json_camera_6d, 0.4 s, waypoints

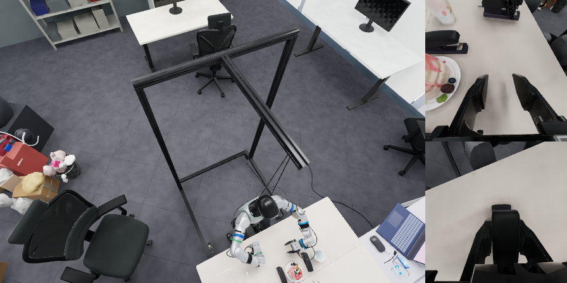R 306 803 1581, -5 19 98, 99 -10 7, 30. L 539 773 1569, -72 52 46, -31 -83 46, 45. Camera 1800, 0 -49 -87
{"right": {"position": [0.306, 0.803, 1.581], "rotation": [-0.108, -0.977, 0.185, 0.993, -0.097, 0.065], "gripper": 0.030}, "left": {"position": [0.539, 0.773, 1.569], "rotation": [-0.621, -0.193, -0.760, -0.310, -0.830, 0.464], "gripper": 0.045}}

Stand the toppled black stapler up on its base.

{"right": {"position": [0.360, 0.805, 1.578], "rotation": [0.383, -0.912, 0.149, 0.916, 0.353, -0.192], "gripper": 0.018}, "left": {"position": [0.535, 0.772, 1.573], "rotation": [-0.621, -0.191, -0.760, -0.308, -0.832, 0.461], "gripper": 0.046}}
